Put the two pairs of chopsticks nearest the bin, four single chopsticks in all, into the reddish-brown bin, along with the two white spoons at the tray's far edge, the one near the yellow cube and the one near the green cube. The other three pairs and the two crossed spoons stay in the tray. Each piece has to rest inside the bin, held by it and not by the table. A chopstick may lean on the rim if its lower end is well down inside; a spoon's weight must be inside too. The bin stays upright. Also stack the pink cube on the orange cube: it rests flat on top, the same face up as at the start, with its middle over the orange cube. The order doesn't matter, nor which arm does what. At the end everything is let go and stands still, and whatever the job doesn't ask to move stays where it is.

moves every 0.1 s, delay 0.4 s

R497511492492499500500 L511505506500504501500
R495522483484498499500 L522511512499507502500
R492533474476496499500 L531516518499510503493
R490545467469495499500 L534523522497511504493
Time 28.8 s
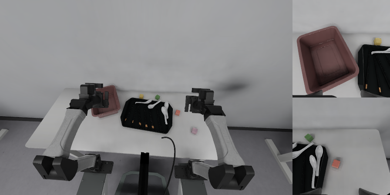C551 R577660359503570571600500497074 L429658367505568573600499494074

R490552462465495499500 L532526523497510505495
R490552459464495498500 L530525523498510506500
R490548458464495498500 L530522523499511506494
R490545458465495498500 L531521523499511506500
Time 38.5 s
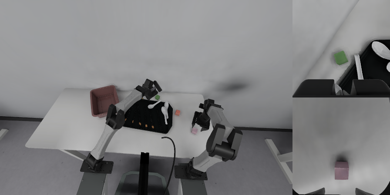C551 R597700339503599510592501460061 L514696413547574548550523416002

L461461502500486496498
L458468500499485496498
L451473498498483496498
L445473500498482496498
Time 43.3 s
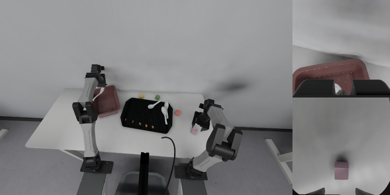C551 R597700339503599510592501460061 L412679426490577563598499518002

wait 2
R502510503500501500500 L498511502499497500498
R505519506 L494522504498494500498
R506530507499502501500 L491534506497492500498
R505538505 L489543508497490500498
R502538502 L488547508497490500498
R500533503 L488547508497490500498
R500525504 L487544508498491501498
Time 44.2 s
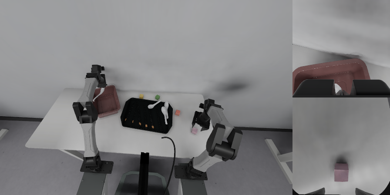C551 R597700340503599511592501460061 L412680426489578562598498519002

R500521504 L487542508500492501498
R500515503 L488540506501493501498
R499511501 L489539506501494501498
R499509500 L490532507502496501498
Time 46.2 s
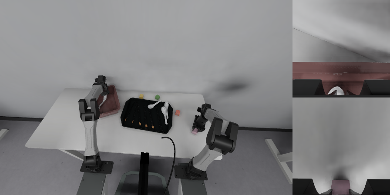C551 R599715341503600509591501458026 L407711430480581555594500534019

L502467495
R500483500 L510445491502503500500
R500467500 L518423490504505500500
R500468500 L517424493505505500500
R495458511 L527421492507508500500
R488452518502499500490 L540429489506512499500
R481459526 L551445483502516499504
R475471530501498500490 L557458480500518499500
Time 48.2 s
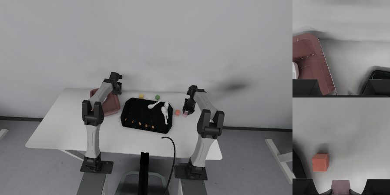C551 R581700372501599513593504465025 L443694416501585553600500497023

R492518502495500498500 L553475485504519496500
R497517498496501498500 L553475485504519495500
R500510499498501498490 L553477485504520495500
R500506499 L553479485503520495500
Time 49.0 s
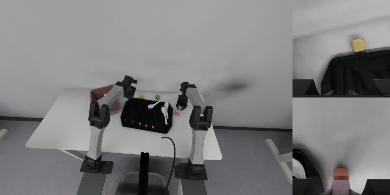C551 R572705383500599511594504466025 L471696407518587547594498467028

R500505500 L551498485499519497500
R500505500499500498490 L547504483497518498500
R500503500 L535502483497514498500
R500501501500500500504 L529503488497512498500
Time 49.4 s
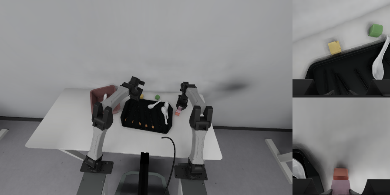C551 R572705383500599511594504466025 L486694403527585545588497452028

L524502491498510498500
L523503494499509498500
L523503492499509498500
R500499501500500500490 L521498492499508497500
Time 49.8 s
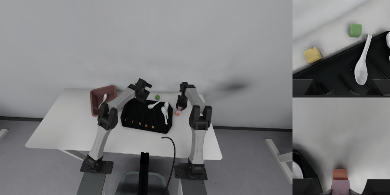C551 R572706383502600510594502466025 L498698400533585540581496441028

L519495495500507497500
R500499501500500500504 L517494498501506496500
R500498501 L516495499501505497500
R500497501 L516497499501505497500
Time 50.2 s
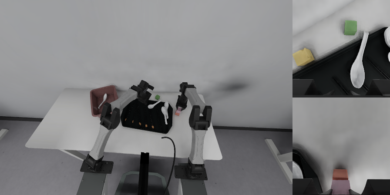C551 R572706383502600509594501466025 L501702399534586537579496438028

R500497501 L517497500502505496500
R500497501501500500490 L518497500502505496500
L517493500502505496500
R500499500500500500504 L516494498502505496500
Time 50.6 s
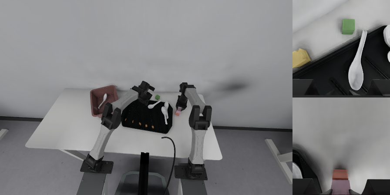C551 R572707383502600509594501466025 L502704399534587536578495438028

L515493498501505497500
L515490498502505496500
L514491497501505497500
R500499499500500500490 L514490497501505497500
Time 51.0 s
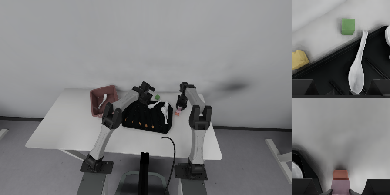C551 R572706383502600510594502466025 L503706400535587536578495437028

L513490497501505497500
R500499499500500500504 L509492498501503498500
L503497498
L498499499
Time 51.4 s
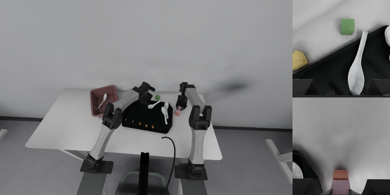C551 R572706384502599510594502466026 L504706400535586536577495437028

L497499500
R500499499500500500490 L497499500
L497499500
R500499499500500500504 L498499500
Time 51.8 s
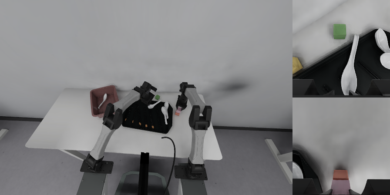C551 R572706384502599510594502466025 L507704399539585536575494434028

L498499500
L498499500
R500500499500500500490 L498499500
hold
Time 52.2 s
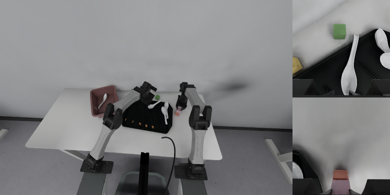C551 R572706384502599510594502466025 L507704399539585536575494434028

R500500499500500500504
hold
R500501499500500500532 L504506505
R500502499500500500532 L508512512
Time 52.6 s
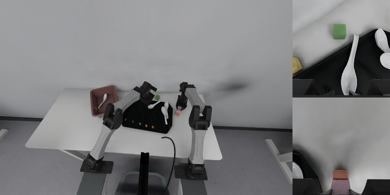C551 R572706384502599510594502466025 L507704399539585536575494434028

R500501500500500500522 L510519514
L507529510
R500499503 L503531503496499502500
R500499503 L503525502497499501500
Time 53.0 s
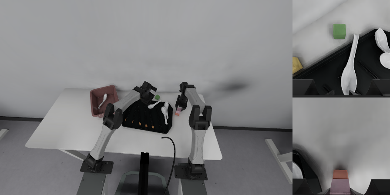C551 R572707383502600509594501466045 L508704400539585536575494434028

R500484502 L503514501
R500469501 L502507501
R500468502 L502505501
R500463495502500500507 L503505501
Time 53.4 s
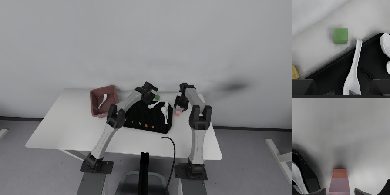C551 R572707383502600508594501466057 L510709404539585536575494434028

R501462484500500500507 L503505501
R501456478500500500500 L503505501
R501448475503500500510 L502505501
R501446473505500500510 L503505501
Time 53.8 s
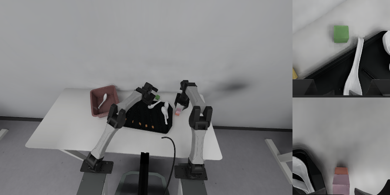C551 R572701384502599511594502466057 L510711403539585535575494434028

R502450470505500500506 L502505501
R502468475 L502504501
R501486483 L502502501
R501499490497500500500 L502500501501500500472
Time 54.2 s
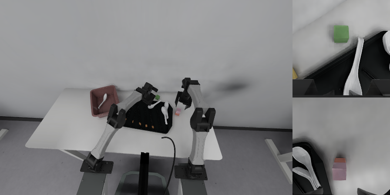C551 R572690380502599514594503466072 L510711403539585535575493434028

R501504492496500500500 L501500500501500500472
R501502493497500500500 L500501500500500501486
R501501494 L499502499500500501494
R501501495 L498502498499500501495
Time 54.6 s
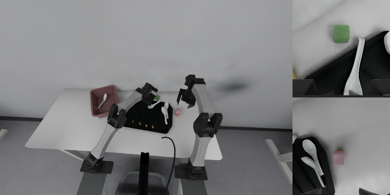C551 R572678375502598520594505466074 L510712404539585535575493434028

R501500496 L498502498499500501495
R501499498 L498502498
L498502498
L499502498
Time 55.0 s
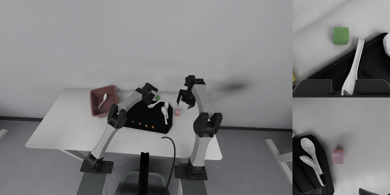C551 R572679374502598518594504466074 L511712404540584536575493434006

L499502498
L500487500502500499495
L501472502504500497495
L502468502505500497495
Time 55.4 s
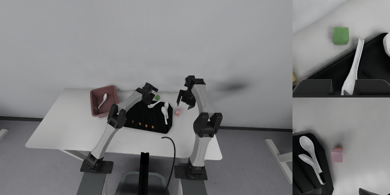C551 R572679373502599516594504466074 L511712404540584536575493434006

L499454503506499496495
L496440503508498495495
L493426504509496494495
L493429504509496494496
L483431502507493495496
L472436500504490496496
L468442498502490497496
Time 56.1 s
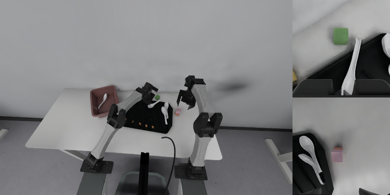C551 R572679373502599516594504466074 L511709404540584537575493434005

L458448497500487498496
L451453495499485499496
L459462494499488500496
L459464492499488500496
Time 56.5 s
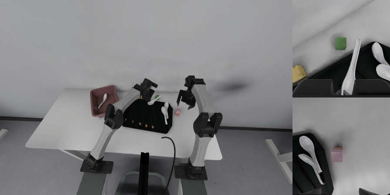C551 R572679373502599516594504466074 L510698404542581541576493436005

L458466491500487499496
L451468488500486499496
L446467491501484498496
L446466495504484497496
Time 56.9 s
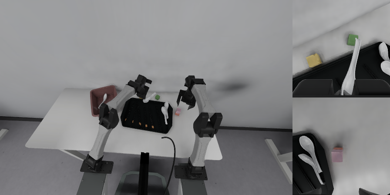C551 R572679373502599516594504466074 L499689403536583543584491446005

L449468497505485497496
L452471498506486496496
L455472500508486496496
L455473500508486496496
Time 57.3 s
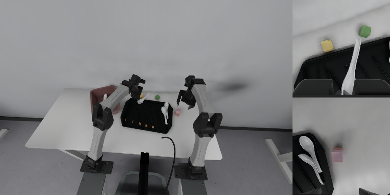C551 R572679373502599516594504466074 L485688399530586541590490457005

L455472501508486497496
L454471502509486497496
L453472501509486497496
L453473499508486497496
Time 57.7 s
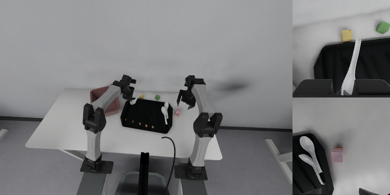C551 R572679373502599517594504466074 L470687395524588542595488470005

L453474499508486498496
L454475499508486498496
L454476497508486498496
L453477497508486498496
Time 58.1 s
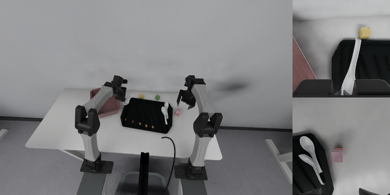C551 R572679373502599517594504466074 L458687393520588543597488481005

L454476497508487499496
L467477500508490499496
L472477500508492499496
L475478500507493499496
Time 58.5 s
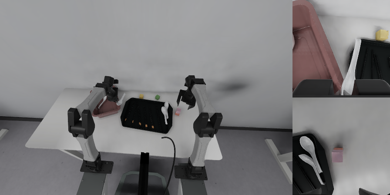C551 R572679373502599517594504466074 L442686391514588545599487496005

L475479498507493499496
L475478499507493499496
L479478498507494500496
L483478499507495500496
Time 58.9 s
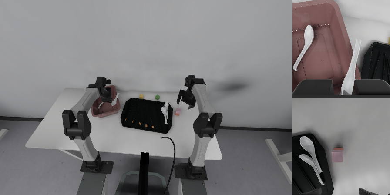C551 R572679373502599517594504466074 L432686390509588546599486506005

L486479498507495500496
L485479498507495500496
L485480498507495499496
L485479499507496499496
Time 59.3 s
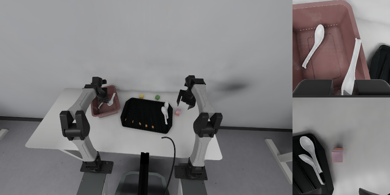C551 R572679373502599517594504466074 L425686389506588547598486512005

L485479499507496500496
L489479500507497500496
L493479500507498500496
L495479501507498500496
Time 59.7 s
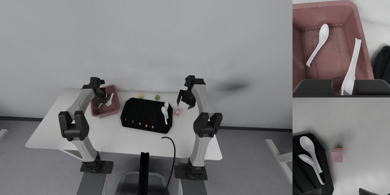C551 R572679373502599517594504466074 L422686389505588547598486515005

L495479501507498500496
L495479501507498500496
L495479501507499500496
L495481501506499500496
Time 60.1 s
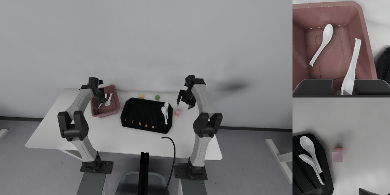C551 R572679373502599517594504466074 L420686388504588547598486517005

L497487501505499500496
L499496502
L501501502
L501503501
L501502500
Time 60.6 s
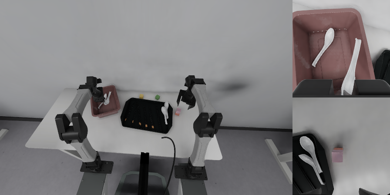C551 R572679373502599517594504466074 L419681388504586550597486518005

L501502500
L501502500
L501502500
L501502500
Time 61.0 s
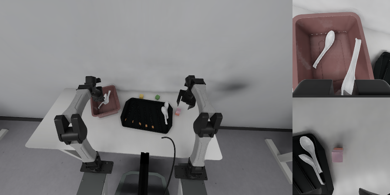C551 R572679373502599517594504466074 L419680389503585553597485518005

L501502500
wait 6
L498513502
L496525504
L494535505
L492538508
L491539511
L491539512
L492539512
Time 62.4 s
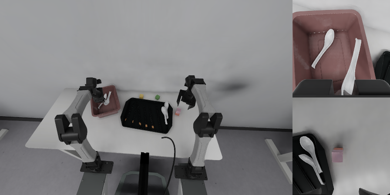C551 R572679373502599517594504466074 L419682389504585552597485518005

L492539512
L493537512502501501496
L494535511
L496528509
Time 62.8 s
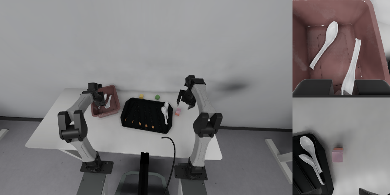C551 R572679373502599517594504466074 L417696389504586551597484519005

L496522508502502502496
L497513507502502502496
L497507506
L497506503
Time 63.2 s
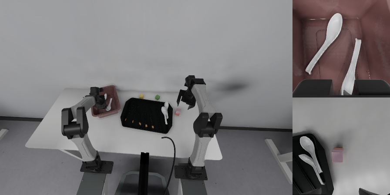C551 R572679373502599517594504466074 L416708390504586550597484520005

L497507501
L498507500499502501516
L498507499498502501516
L498506498498502501515
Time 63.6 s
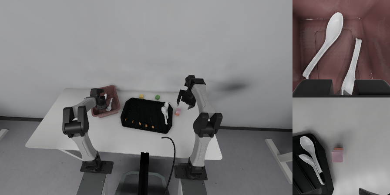C551 R572679373502599517594504466074 L416711392504585553597484520005

L498504499
hold
hold
hold
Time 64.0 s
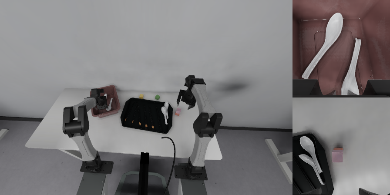C551 R572679373502599517594504466074 L416712392504585552597484519022

hold
hold
L501482498
L501465497
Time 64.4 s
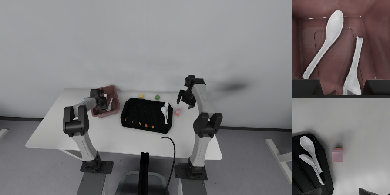C551 R572679373502599517594504466074 L415713392504585552597485518021

L501444495
L502425494
L514423490501502501506
L525431486498504501506
L536458481493506502511
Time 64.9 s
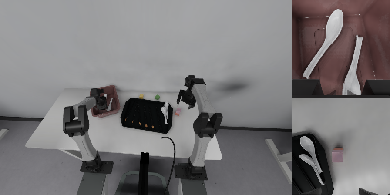C551 R572679373502599517594504466074 L415711392504587550597485518021

L546480478489508503507
L547492477487508504512
L542495480488506505507
L537496485489505505512
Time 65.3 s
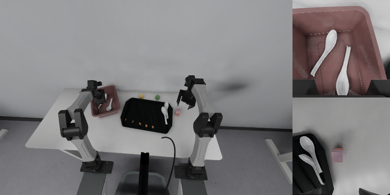C551 R572679373502599517594504466074 L418691393505585552598485515028

L536500486489504506507
L537502486488504506512
L537501486488504506507
L537501486489505506511
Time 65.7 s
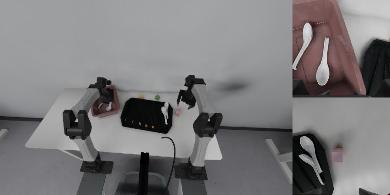C551 R572679373502599517594504466074 L432687389510589545599487504043

L536501485489505507506
L536503485489505507510
L536504485489505507506
L534509485490505508507
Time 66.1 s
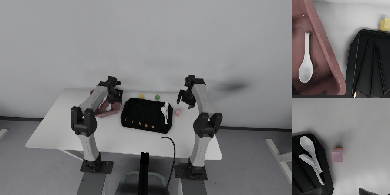C551 R572679373502599517594504466074 L447688387511594534599491494059

L532512485490505508500
L524521488491504508500
L517526491493502507500
L506521493496500506500
